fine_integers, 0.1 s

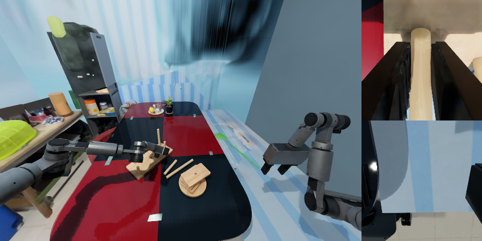R 460 -440 160, 9 2 -100, 2 -100 -2, 72. L 711 115 48, 63 -26 -73, 38 92 0, 14. Base. Camera 79 -1 652, 87 0 -50, 0 -100 1
45994,-43996,16025,-31209,-233,-1456,7169,71074,11547,4781,4685,23525,-1835,1388,0,0,0

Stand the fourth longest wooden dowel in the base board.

46009,-43980,16021,-31215,-243,-1445,7169,70598,11702,4519,4522,22475,-1988,0,0,0,0
